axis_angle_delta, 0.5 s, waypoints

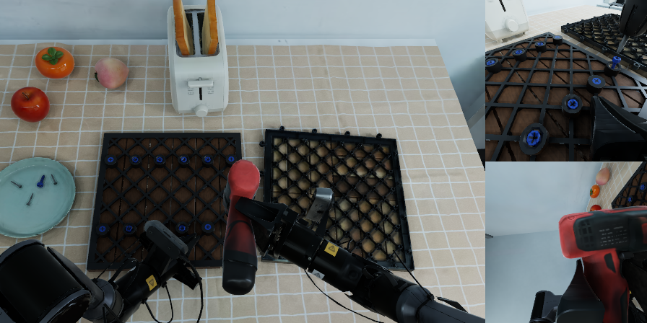R 240 -48 229, 56 83 -2, -8 3 -100, 50. L 264 39 28, 64 -61 -47, -69 -72 -1, 2. Camera -3 13 863, 47 -9 -88, -7 -100 7

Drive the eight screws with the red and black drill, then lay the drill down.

right position: -0.3 -0.5 -2.9; rotation: -0.68 0.72 -0.15 4.2; gripper: 0.7
left position: -0.5 0.5 -1.1; rotation: 0.67 0.74 0.00 2.9; gripper: 0.1
